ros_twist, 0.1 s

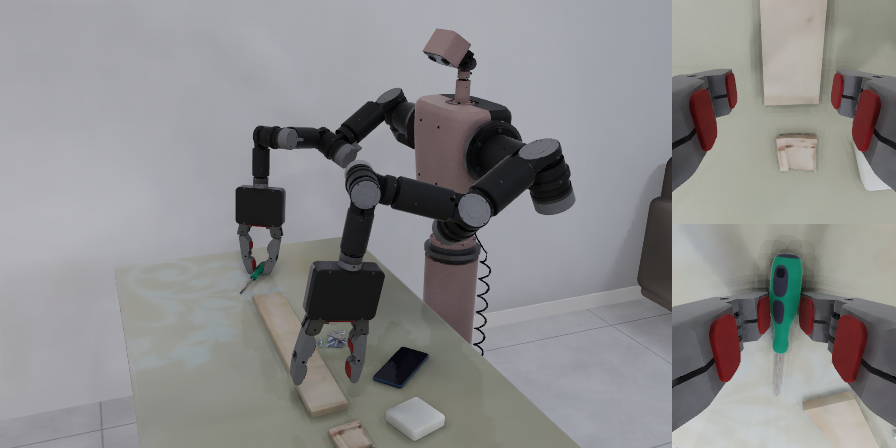R 523 -244 11, 7 8 -99, -84 54 -1, 39. L 556 460 72, 17 -11 -98, -98 6 -17, 106. Camera 952 1615 857, -32 -88 -34, -94 34 0

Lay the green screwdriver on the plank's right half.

right_twist: {linear: {x: -0.006, y: -0.010, z: 0.040}, angular: {x: -0.03, y: 0.02, z: -0.01}}
right_gripper: {position: 0.046}
left_twist: {linear: {x: 0.000, y: 0.000, z: 0.000}, angular: {x: 0.00, y: 0.00, z: 0.00}}
left_gripper: {position: 0.106}
